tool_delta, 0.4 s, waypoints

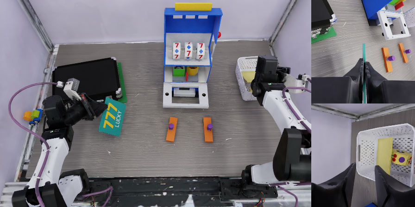R 424 777 569, 68 46 58, 3 76 -65, 30. L -216 801 451, 56 30 77, 74 -60 -30, 4. Camera 970, -2 87 49, 100 2 0

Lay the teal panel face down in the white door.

R498501498500498500500 L496546515503502561496
